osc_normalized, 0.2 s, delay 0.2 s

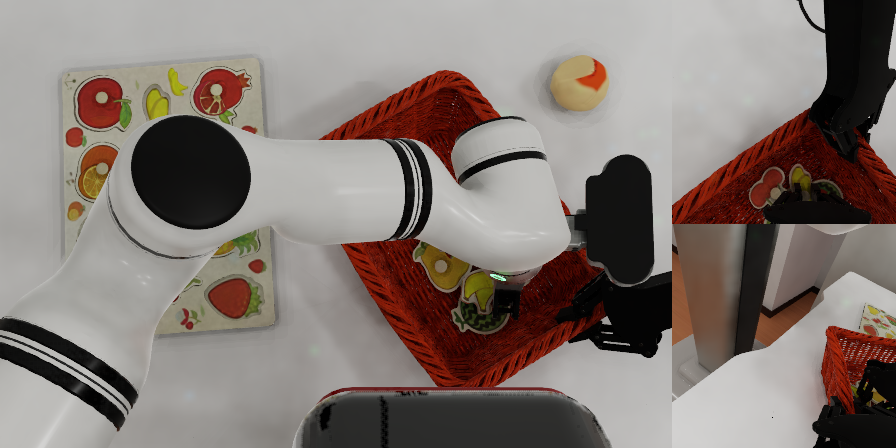R 174 -174 80, -20 72 -67, 81 51 31, 14. L 219 -117 38, -6 -13 -99, -99 9 5, 15. Camera 139 39 851, 17 2 -99, 1 -100 -2

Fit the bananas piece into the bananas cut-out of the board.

[0.000, 0.000, 0.000, 0.000, 0.000, 0.000, 0.67, -0.008, -0.001, 0.000, -0.003, 0.001, -0.005, 0.99]
